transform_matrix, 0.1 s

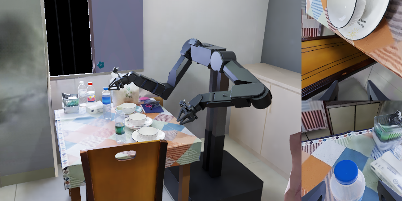R 627 -166 229, 87 -24 -43, -26 -96 0, 61. L 330 313 137, 78 2 -63, -61 -22 -76, 33. Camera 974 1634 796, -31 -89 -34, -94 33 0
right matrix: 0.415 -0.264 0.871 0.627 -0.116 -0.965 -0.237 -0.166 0.902 -0.003 -0.431 0.229; gripper: 0.061
left matrix: 0.153 -0.612 0.776 0.330 -0.975 -0.220 0.018 0.313 0.160 -0.760 -0.630 0.137; gripper: 0.033

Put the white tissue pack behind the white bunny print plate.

right matrix: 0.400 -0.260 0.879 0.615 -0.108 -0.965 -0.237 -0.182 0.910 0.000 -0.414 0.257; gripper: 0.100
left matrix: 0.152 -0.615 0.774 0.330 -0.975 -0.221 0.015 0.311 0.162 -0.757 -0.633 0.138; gripper: 0.034
